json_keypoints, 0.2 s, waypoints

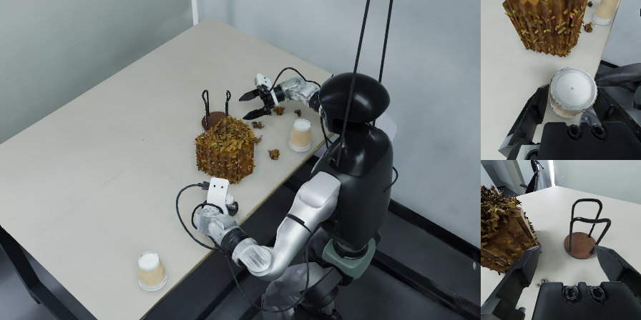R 436 -132 99, 62 70 -37, 74 -67 -3, 82. L 257 165 62, 36 -72 -59, -89 -46 2, 58. Camera -321 786 1145, 44 -52 -73, -76 -65 0
{"right": {"points": [362.3, -215.5, 143.2, 398.5, -97.5, 101.0, 474.2, -166.2, 97.7]}, "left": {"points": [213.6, 251.6, 133.1, 222.3, 147.0, 63.1, 291.9, 183.1, 61.7]}}

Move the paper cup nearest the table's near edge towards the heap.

{"right": {"points": [362.2, -215.7, 143.0, 398.3, -97.6, 100.8, 474.0, -166.2, 97.4]}, "left": {"points": [212.5, 252.3, 160.6, 222.4, 147.7, 91.0, 290.6, 183.2, 89.8]}}
